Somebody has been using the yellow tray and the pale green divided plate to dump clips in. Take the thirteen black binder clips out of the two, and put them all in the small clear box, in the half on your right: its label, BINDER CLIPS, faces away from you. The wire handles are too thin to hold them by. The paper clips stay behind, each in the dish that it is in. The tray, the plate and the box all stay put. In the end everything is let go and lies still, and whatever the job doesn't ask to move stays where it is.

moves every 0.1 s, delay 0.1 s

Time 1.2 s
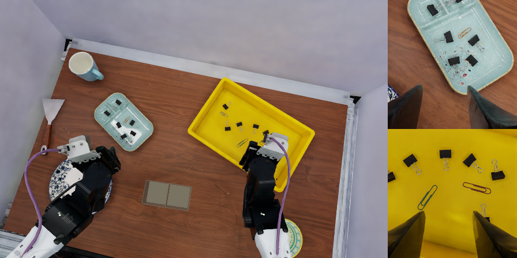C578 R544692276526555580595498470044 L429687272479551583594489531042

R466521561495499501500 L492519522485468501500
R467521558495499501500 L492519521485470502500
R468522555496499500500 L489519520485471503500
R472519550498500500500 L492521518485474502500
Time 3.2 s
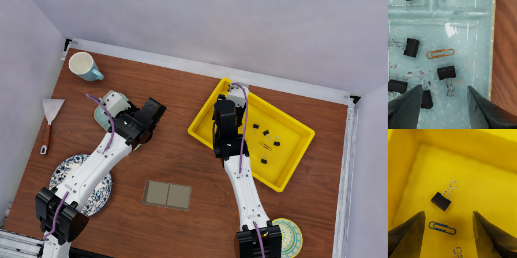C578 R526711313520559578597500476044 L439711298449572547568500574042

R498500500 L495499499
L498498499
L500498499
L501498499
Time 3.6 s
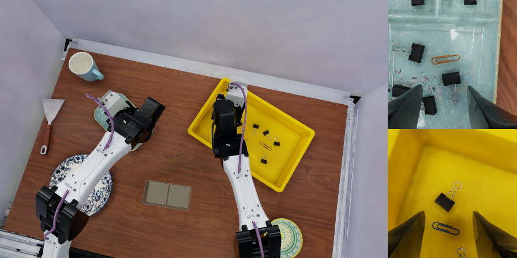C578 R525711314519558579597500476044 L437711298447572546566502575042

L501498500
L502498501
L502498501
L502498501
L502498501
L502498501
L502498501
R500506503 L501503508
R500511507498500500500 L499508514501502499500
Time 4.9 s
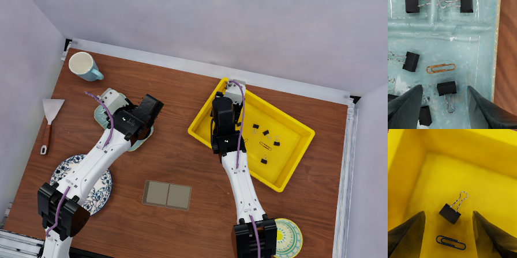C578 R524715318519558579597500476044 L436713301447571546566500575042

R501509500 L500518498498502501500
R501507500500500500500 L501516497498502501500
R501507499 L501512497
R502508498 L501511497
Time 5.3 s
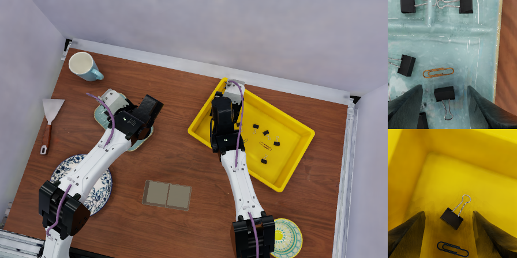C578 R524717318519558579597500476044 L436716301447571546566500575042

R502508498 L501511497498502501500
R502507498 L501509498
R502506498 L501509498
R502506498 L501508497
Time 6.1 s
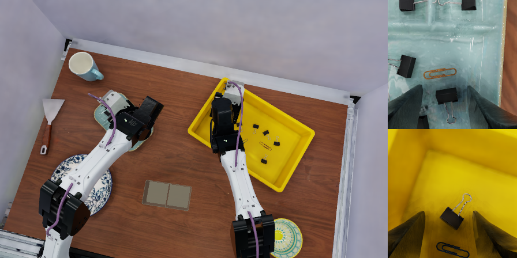C578 R524718318519558579597501477044 L436718301447571546567501575042

R502502499 L501502499
R501502499 L501502499
R501502499 L501502499
R501502499 L501502499
R501502499
R501502499
R501502499
R501502499
R500502499
R500502499
R501502499 L500502499499499500460
R501501499 L500502499499499500460
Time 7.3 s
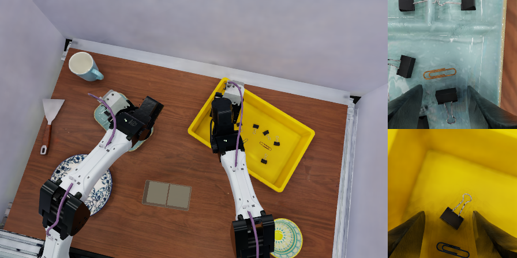C578 R524718318519558579597501477044 L436718301447571546567501574035

R502501499 L500501499499500500472
R501502498 L499501498498500501482
R501502498 L499501497498500501482
R501502498 L499500498498500501482
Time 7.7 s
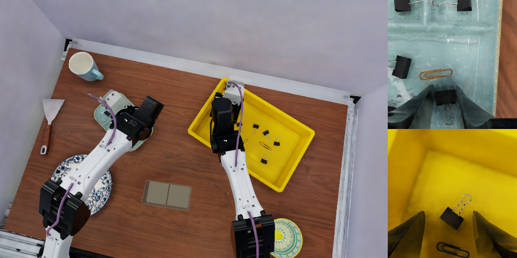C578 R524718318519558579597501477044 L436718301447571547567500575019

R501502498 L496489493497500502490
R500502498 L493477488495500503490
R500502498 L498462486494502502490
R500502498 L505448489496504501490
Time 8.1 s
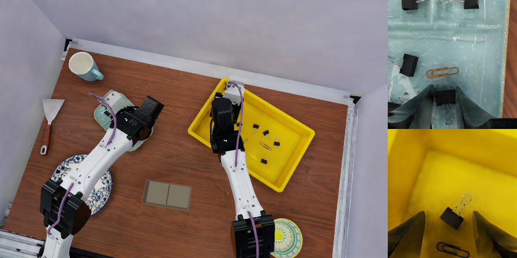C578 R524718318519558579597501477044 L435717299446572543567505574019

R501502498 L523434490502510494490
R501502498 L537429485506516490490
R501502498 L549443465504526490490
R501502497 L556447453504532490490
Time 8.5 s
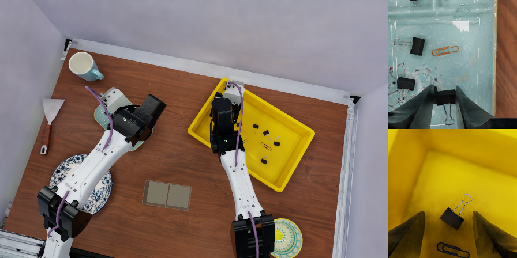C578 R524718318519558580597501477044 L441708295451575544573507568019

R501502497 L560457443502539490490
R501502498 L564466442501543489490
R501502498 L562474439500546490490
R501502498 L561476436499546489490
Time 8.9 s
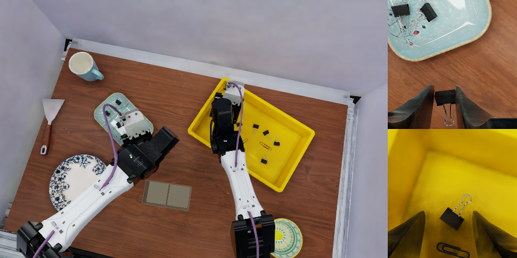C578 R524718318519557580597501477044 L456702273472581551593509537019

R501502498 L560478436498544490490
R501502498 L559480436497541490490
R501502498 L555482442499533490490
R501502498 L549485447500527490490
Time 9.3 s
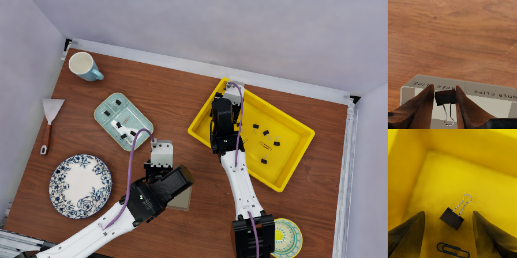C578 R524718318519557580597501477044 L471703249496587549600508494019

R501501498 L543487464503518489490
L538487480505512487490
L531496499507506486490
L524507512507503487490
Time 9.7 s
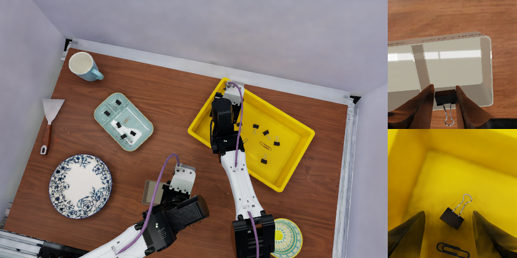C578 R524718318519557580597501477044 L482706235507589545596505474019

L516513517506501489490
L513514518505500492490
L510511518504499493490
L507506517504499494490
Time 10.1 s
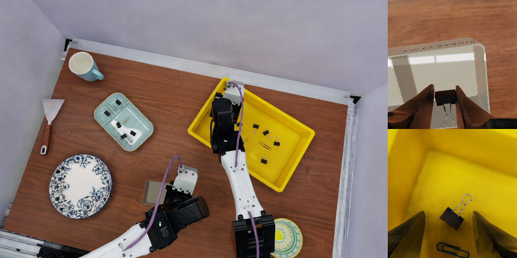C578 R524718318518557580597501477044 L483714235510589545596503472019

L505500515505499494490
L505496514506498495490
L506492513506498495490
L506490513506498495490
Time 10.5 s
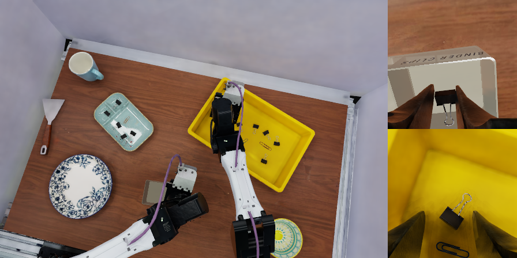C578 R524718318518558580597501477044 L482718236509589545596504473019

L506488513507498495490
L507487514507498494490
L507487513507498494490
L507487513506499494490
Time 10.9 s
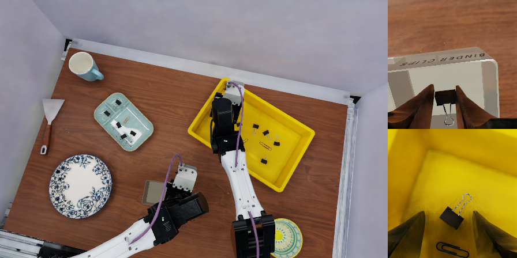C578 R524718318518558580597501477044 L483719236508589545596504473019

L506488512506499495490
L504488509504499496490
L502489507503499497490
L501490504502500498490
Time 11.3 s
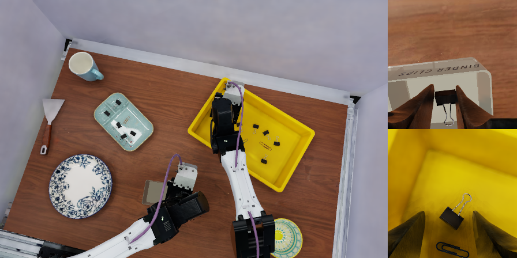C578 R524718318518558580597501477044 L484718239510587548597503475019

L501491502
L501493500
L500496499
hold
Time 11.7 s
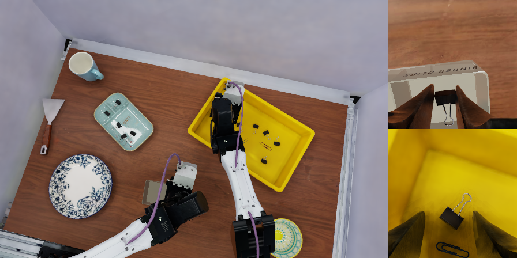C578 R524718318518558580597501477044 L484716240512586550597501475019

L499502499
L499502499
L499502499
L499502499
L500502498
L499502499
L499502499
L500502499
hold
R500501500500501500460 L499500499499500500514
R500501500500501500460 L499499498499500500512
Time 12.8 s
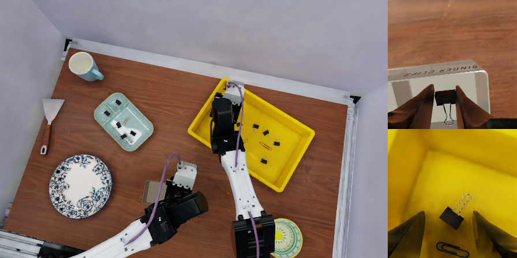C578 R524718318518558580597501477038 L484716240512586550597501474019

R500500501500500499469 L498498498499500501511
R499501501500500500478 L496496497
R499500501500500500478 L494479493500499500500
R499500502501500500478 L493463490501499499500
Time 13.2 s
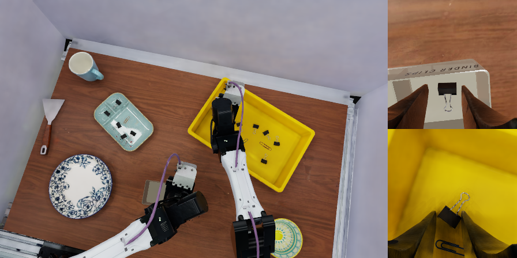C578 R524718318519559579597501477022 L484716239511586550597502474031

R500484499500500500490 L491450489501500500500
R500470496 L491444489501501501500
R497451492499500500490 L496452504500505498500
R493432490 L498465516499510496500
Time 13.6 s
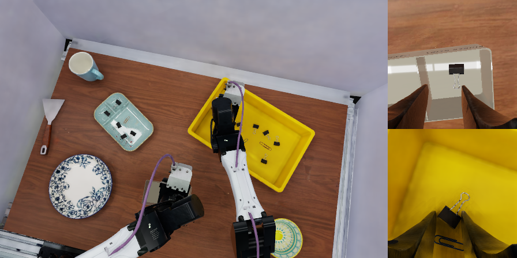C578 R524718316519562576597499477022 L481704238512586550597502474031

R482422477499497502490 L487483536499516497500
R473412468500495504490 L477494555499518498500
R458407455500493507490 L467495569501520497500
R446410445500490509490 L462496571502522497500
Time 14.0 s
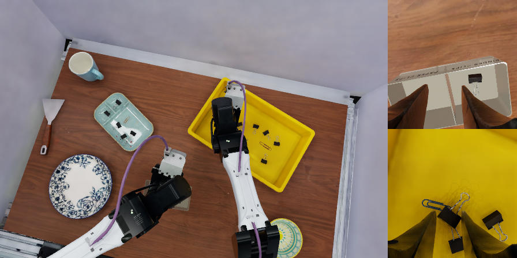C578 R524711305520573565597493478022 L474699250516586548594501466031

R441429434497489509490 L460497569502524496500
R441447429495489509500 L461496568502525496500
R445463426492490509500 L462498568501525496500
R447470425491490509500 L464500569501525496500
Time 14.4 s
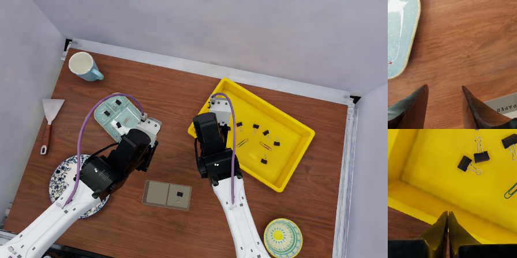C578 R510696282510582557599494490000 L455699272522586545589500455031

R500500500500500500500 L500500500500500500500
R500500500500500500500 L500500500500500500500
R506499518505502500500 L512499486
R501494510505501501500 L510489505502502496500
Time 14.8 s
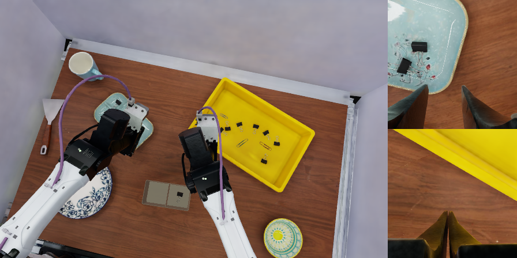C578 R506699269509589545600493494000 L447701279523587543587502450031

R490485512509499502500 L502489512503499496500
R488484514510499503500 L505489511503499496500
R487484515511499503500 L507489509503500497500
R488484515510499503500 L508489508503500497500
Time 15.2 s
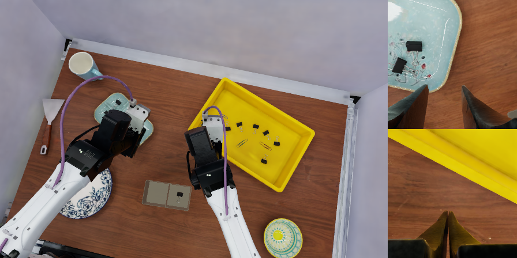C578 R508700268511590542599491493000 L447700280523587543587501451031

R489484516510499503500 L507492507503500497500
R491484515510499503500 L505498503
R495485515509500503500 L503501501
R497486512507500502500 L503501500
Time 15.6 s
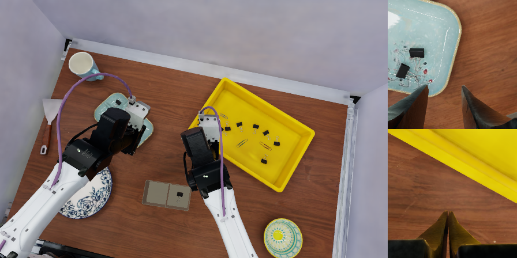C578 R505699269509589546600493494000 L448698282525586545587501451031

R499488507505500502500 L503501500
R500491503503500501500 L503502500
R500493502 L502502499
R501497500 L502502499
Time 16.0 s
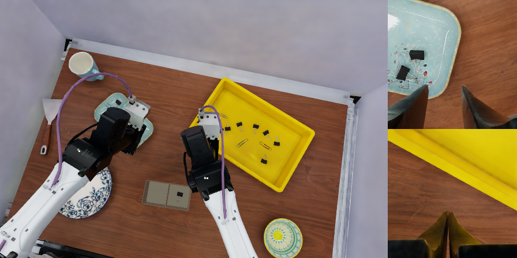C578 R505696272508586550600495494000 L448697282525585546587501451031

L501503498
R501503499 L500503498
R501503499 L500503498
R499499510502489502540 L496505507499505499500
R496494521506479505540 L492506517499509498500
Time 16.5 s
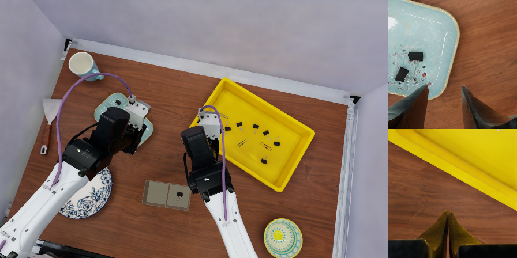C578 R504695272507586551600495495003 L449697282526585546587500450031

R497493531511465507534 L480510537500513497500
R499493536514456509500 L469511556502516497500
R502495534516449509500 L461512569503517497500
R500495531518443510500 L458513572503518496500
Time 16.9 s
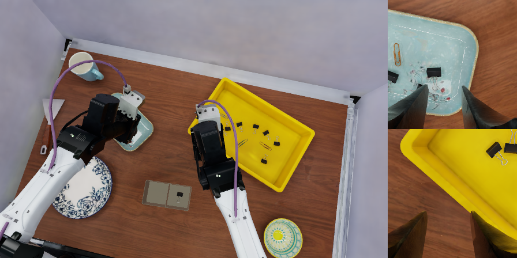C578 R506695279489582557598499521040 L443700294533584543583496444031

R497500524518441511500 L462515567503516497500
R496508517516440512500 L466518559502513498500
R496519517514443512500 L475519542502508499500
R496529520513446513500 L483519531502505500500
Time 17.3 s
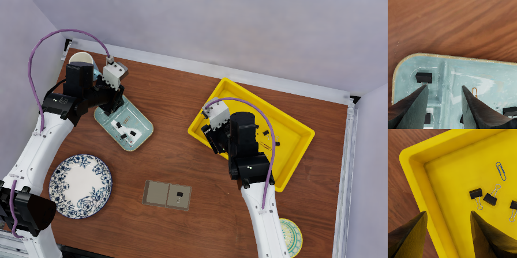C578 R511691287456570556577498564040 L430704319540580546578497438031

R498536523509458511500 L490519512499502501500
R499538520506470509500 L493517504498501503500
R498536513502482507500 L494512499498501503500
R496534508500490506500 L494508499
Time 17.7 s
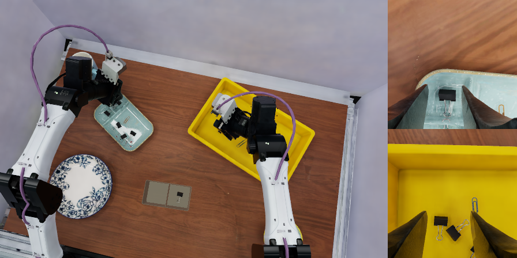C578 R515698298435561546552491585040 L427710324540579546578497437031

R493533499496495504500 L494507499
R494533496494498503500 L494507499
R494529495494498503500 L494507499
R494529494494498503500 L494507499
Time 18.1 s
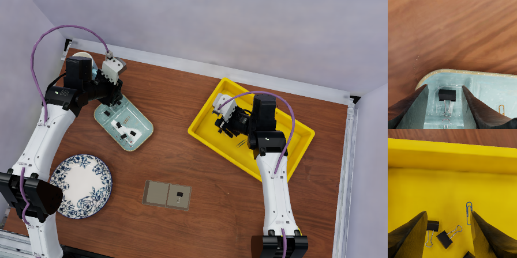C578 R516702300434560544549490587040 L427710324540579546578497437031

R494528494493498503500 L494507499
R494528493493498503500 L495506499
R494527494493498503500 L496504499
R494526494493498503500 L497502499
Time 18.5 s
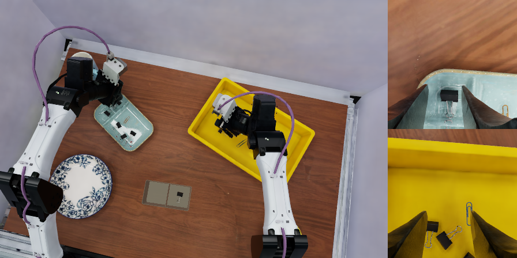C578 R516703300434560544549490587040 L427711324539580545577498436031

R494524494494498503500 L497499500
R494514494496498503500 L498497501
R494502496498498503500 L499497501
R495495497500498503500 L501497501
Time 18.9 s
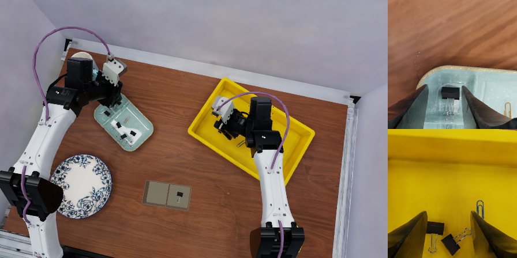C578 R515710299433562540549495587040 L426712323538581544577498436031

R496494499 L501498501
R498495499 L502498501
R499496500 L502498501
R500496500 L501498500
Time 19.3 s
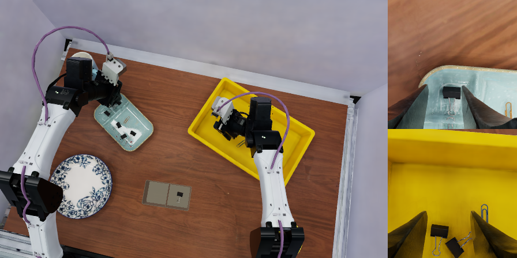C578 R514710298431561539547497588040 L426712324538581544577498436031

R500496500 L501500500
R501497500
R501497500
R501497501
R501497500
R501497500
R501497501
R501497500
R501497500
R508489498502502496500 L499488499503500501500
R516481495503504494500 L498475499507500503500
R518497494499504493500 L498480496506500504500
R518512496497504494500 L498483495506501505500
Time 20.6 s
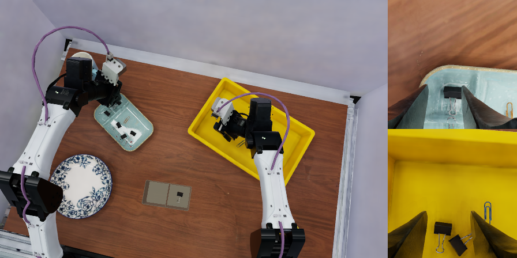C578 R515709297432562539548497588040 L425712323537582544578499437031

R516526499497503495500 L501492498505501503500
R513537499496502496500 L502504500503502502500
R507537497495501498500 L502511499501501502500
R502533496495500500500 L503515499500502502500
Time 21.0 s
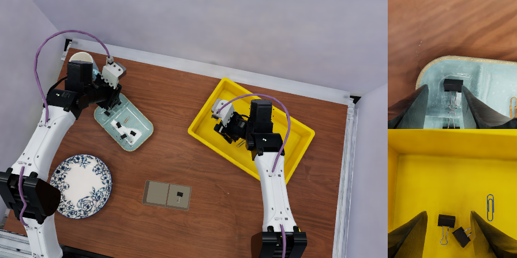C578 R515710295433564539548497588040 L424714321535583544578500438031

R502529498496500500500 L504514497499502500500
R504527498496501500500 L505514495498502498500
R505525500496501500500 L505513495498502498500
R505524500497501500500 L506511496499502498500
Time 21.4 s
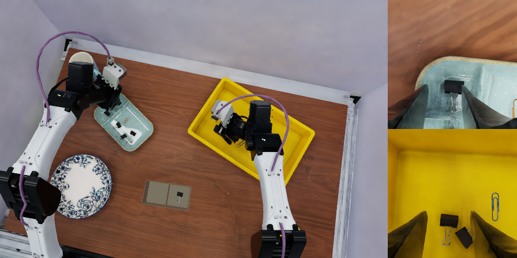C578 R516712295433564538548499588040 L424716321534583544578501438031

R505523500497501500500 L507510496499502498500
R505522500497501500500 L507510495499502498500
R505520499497501500500 L506510494498502498500
R503516498 L506510494498502499500
